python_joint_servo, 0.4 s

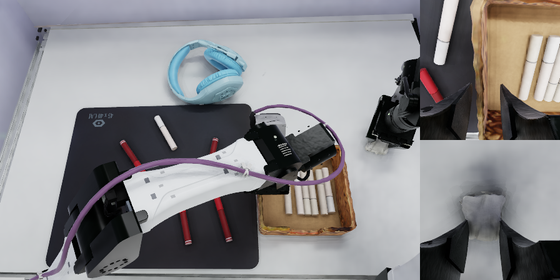R joints -12 106 64 -25 5 9, 367 -392 19, 36 -17 -92, -37 -93 3, 37. L joints -63 129 112 -62 -21 -62, 240 -95 61, 39 1 -92, 1 -100 -1, 33. Camera 10 -17 737, 44 5 -89, 2 -100 -4
right.servo_j([-0.215, 1.845, 1.119, -0.443, 0.094, 0.154])
right.gripper.move(0.037)
left.servo_j([-1.105, 2.250, 1.952, -1.090, -0.366, -1.075])
left.gripper.move(0.033)

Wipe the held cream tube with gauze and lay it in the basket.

right.servo_j([-0.215, 1.856, 1.129, -0.462, 0.093, 0.156])
right.gripper.move(0.000)
left.servo_j([-1.105, 2.253, 1.958, -1.098, -0.369, -1.075])
left.gripper.move(0.019)
